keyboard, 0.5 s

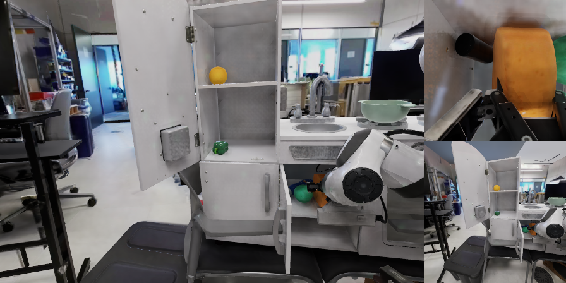R 357 370 721, 22 45 86, -97 5 23, 41. Camera 173, -2 25 97, 100 6 0

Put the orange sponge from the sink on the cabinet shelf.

> s1 z25
